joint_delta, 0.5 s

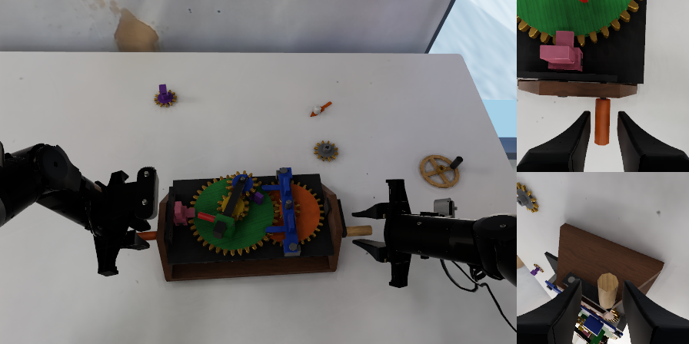R joints 0 75 -25 67 37 25, 248 -189 99, 42 52 -74, -87 -2 -50, 39. L joints -8 85 -46 -26 54 93, 237 182 98, 2 -33 -94, -100 -7 1, 26. Camera 2 4 683, 52 -3 -85, -2 -100 2

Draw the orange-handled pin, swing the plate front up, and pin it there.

R512512503512487483469 L495504504498490507479
